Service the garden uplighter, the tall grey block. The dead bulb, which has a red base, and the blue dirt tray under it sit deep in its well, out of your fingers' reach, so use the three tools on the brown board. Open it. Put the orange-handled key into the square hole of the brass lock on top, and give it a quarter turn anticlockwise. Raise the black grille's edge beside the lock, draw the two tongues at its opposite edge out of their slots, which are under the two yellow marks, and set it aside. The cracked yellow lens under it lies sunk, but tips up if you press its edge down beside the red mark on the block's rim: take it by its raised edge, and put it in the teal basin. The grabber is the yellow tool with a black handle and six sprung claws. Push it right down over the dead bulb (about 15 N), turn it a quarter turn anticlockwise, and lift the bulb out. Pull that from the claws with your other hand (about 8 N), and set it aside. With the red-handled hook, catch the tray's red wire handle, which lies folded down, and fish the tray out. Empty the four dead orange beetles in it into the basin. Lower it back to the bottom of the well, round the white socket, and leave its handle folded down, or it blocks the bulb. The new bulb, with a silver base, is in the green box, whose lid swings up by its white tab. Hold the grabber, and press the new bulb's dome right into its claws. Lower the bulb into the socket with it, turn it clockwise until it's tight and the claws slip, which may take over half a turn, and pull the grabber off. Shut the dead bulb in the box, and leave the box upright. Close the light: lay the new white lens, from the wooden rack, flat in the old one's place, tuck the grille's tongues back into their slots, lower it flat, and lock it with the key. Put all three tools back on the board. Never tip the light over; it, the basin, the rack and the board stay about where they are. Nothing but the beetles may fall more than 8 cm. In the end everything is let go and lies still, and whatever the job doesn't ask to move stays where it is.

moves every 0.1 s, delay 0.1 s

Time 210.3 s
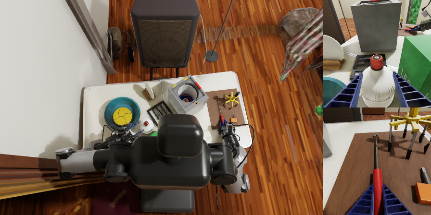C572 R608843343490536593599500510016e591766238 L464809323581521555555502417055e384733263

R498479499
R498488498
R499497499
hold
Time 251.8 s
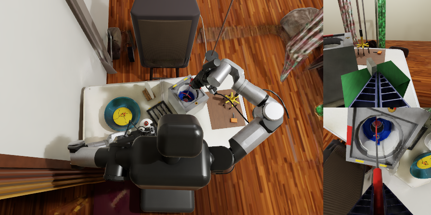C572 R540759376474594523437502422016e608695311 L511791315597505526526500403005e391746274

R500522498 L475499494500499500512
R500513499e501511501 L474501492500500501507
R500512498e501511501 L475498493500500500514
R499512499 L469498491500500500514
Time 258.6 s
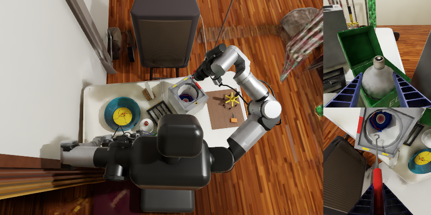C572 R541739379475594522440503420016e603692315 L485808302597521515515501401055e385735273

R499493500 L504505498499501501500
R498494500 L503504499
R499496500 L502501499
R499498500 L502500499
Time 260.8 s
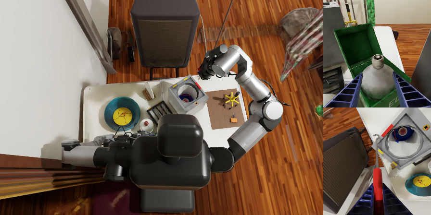C572 R549737384486593534475530408016e605691313 L486809302597522514514500401055e386736274

R522526506507486491490
R523529505507487491490
R522530504508487492490
R522531502507487491490
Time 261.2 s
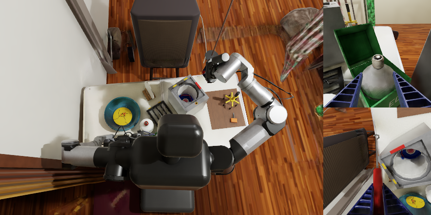C572 R558747386490590543500543410016e610695308 L486809302597522514514500401055e386736274

R522532500507487491490
R513521499504492495490
R514523496503493495490
R516527498507489492490
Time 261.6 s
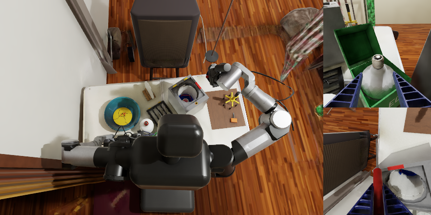C572 R565757387492587549519550415016e616698302 L486809302597522514514500401055e386736274

R515524496504493494490
R512523494504492495490
R517527496507489492490
R514526493503492494490e508509489
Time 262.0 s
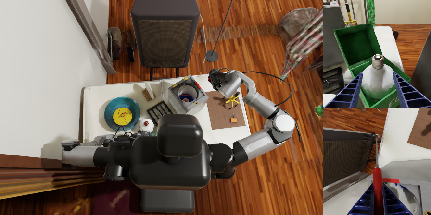C572 R572767386494582557538555426016e620700296 L486809302597522514514500401055e386736274

R512524492503492494490e508509488
R514527493507489493490
R512524491504492494490
R512525488503493494490
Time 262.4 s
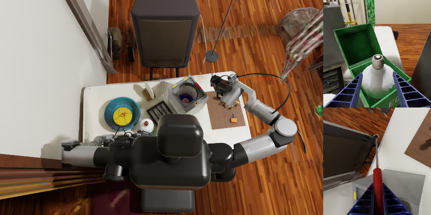C572 R576776383494579561550556434016e623702291 L486809302597522514514500401055e386736274

R514527490506490493490
R513527487503492494490
R512525487504492494490
R513527486507490492490
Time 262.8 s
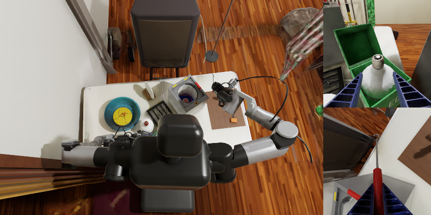C572 R580784380493574567563555446016e625703287 L486809302597522514514500401055e386736274

R512527484503493494490
R511525484503493494490
R514526484506491492490
R512526482503493494490
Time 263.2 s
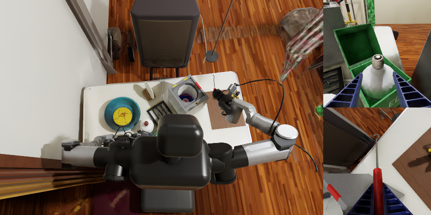C572 R585794375492569572575552459016e626706282 L486809302597522514514500401055e386736274

R512525482504493494490
R514525483507491492490
R512526482504493493490
R512524482504493493490 L509502501
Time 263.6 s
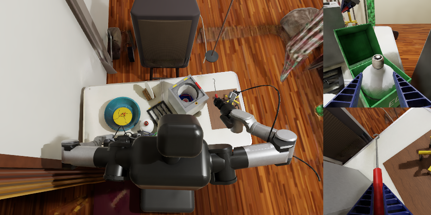C572 R589803369490564576585546473016e628711277 L486809302597522514514500401055e386737274

R514525481506492492490 L518504502
R514525480504494493490e502521478 L517503502
R514524480504494493490e501523474 L512502502
R517525480507493492490 L511502502
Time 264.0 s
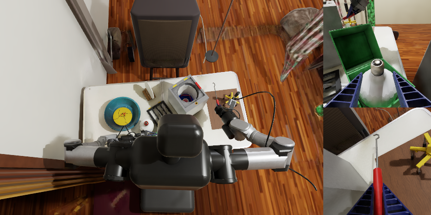C572 R593812362487558580592538487016e628718269 L492811302597522514514500401055e388740274

R517524480505495493490 L510502502
R518524480504496492490 L510502502
R517524481507494490490 L511503502
R516524480505495492490 L509502502
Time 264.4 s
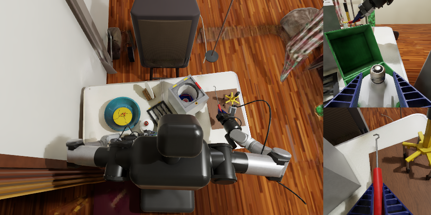C572 R598820355486552584596527500016e626728259 L497812303597522514514500401055e389743275

R519525482505496492490 L504501501500500499460
R520526483508496489490 L501500500500500499460
R516524483506497491490 L499501500500500500460
R513526486507498491490 L499501500500500501476
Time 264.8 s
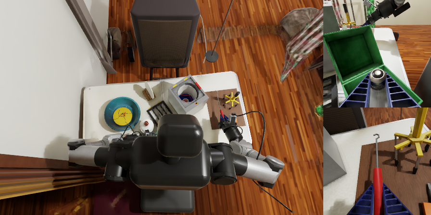C572 R604831346486545588599512509016e621740252 L499812303597521514514500401025e390745276

R514529491511498488490 L499501500500500500476
R509525490506499492490 L499501500500500500476
R505517495502499496490
R503514499502500497490
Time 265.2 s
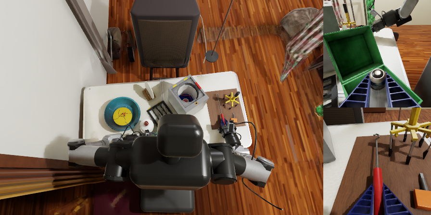C572 R608840344489537592599500512016e616749252 L499812303597521514514500401025e390744276

R501516498 L499494500
R501514498 L499487500
R501508499500499500526 L500479500
R500504499500499500526 L501475501
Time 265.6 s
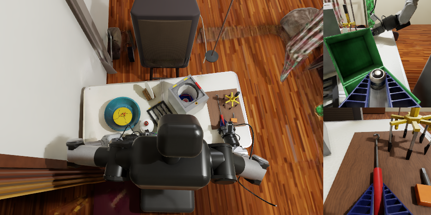C572 R608844344490536593599499511018e613753254 L498809303597522514514500401025e389742276

R500501499500500499520 L501469501
R499501498499500500505 L501466500
R500494492 L501465500
R503487486 L501465500
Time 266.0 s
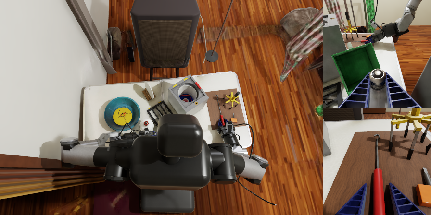C572 R608843344489536593599499512041e614751254 L499795303597522514514500401025e385732276

R503485483 L501465500
R502484484 L501465500
R501491490 L501479500
R500498496 L501493500
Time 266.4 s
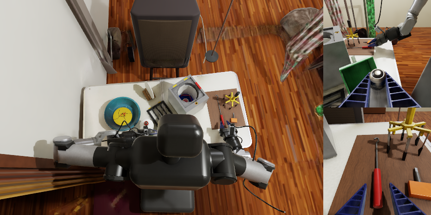C572 R609838339489537592599499512041e617746250 L499784303597521514514500401025e382724276

hold
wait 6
R500490502496504496500
R501481504492508493500
R499476509492508496500
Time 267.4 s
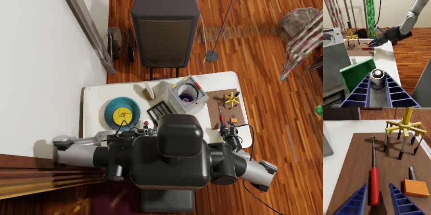C572 R610836338496542591600494507041e618743247 L499783304597521514514500401025e382723276

R497481509494505499500
R497480512495505499500
R498486508494504498500
R496480514493504498500e517475530
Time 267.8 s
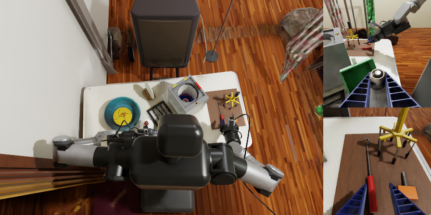C572 R611828342507552585599490498041e621736245 L499783304597521514514500401025e382723276

R497485511493503498500
R495478516492504497500
R500474519487506497500
R498464529486505498500
